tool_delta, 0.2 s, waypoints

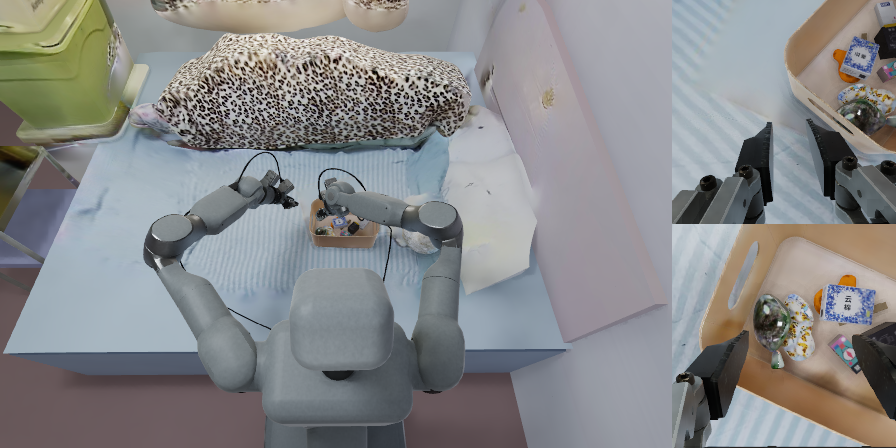R -19 1222 765, -11 95 29, 93 -1 37, 68. L -155 1193 816, 40 83 39, 70 0 -72, 22. Camera 1383, 1 86 51, 100 -1 0

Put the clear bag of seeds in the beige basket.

done
